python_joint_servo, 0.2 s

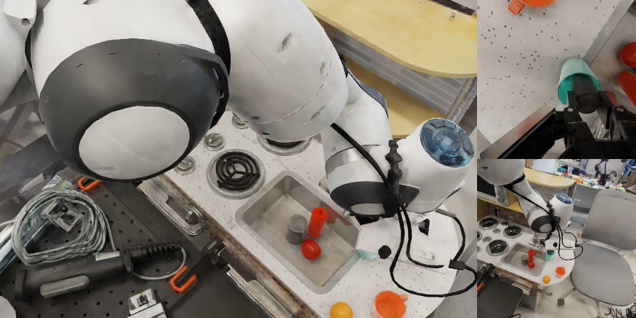R joints -21 56 -5 -92 20 150 -71, 624 -279 91, 9 7 -99, -51 86 2, 27. Camera 181 -373 856, 39 42 -82, 73 -68 0
arm.servo_j([-0.360, 0.972, -0.084, -1.603, 0.352, 2.620, -1.238])
arm.gripper.move(0.027)

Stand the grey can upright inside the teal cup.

arm.servo_j([-0.373, 1.002, -0.068, -1.583, 0.363, 2.660, -1.245])
arm.gripper.move(0.000)
